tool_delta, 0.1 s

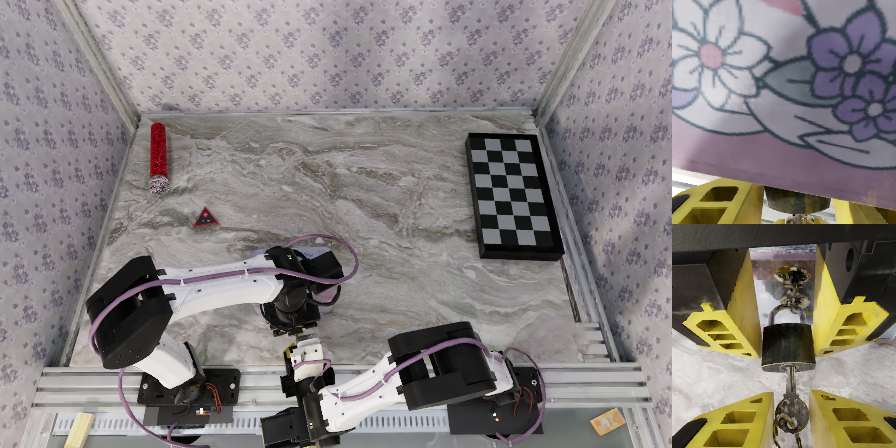R -81 910 242, -27 39 88, 96 10 25, 16. L -95 908 286, -3 100 -6, 96 4 26, 31. Camera 952, -1 86 51, 100 1 0

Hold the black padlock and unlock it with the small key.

R503500504500500499495 L500500500500500500469
